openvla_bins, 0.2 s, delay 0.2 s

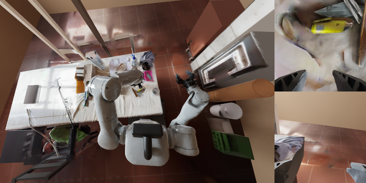R 386 -158 670, -19 -84 51, 97 -25 -5, 79. L 7 -81 857, 4 16 99, -89 46 -4, 34. Camera 870, -9 -22 -97

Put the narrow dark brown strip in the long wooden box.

128 128 128 128 128 128 255 120 149 122 124 132 128 105
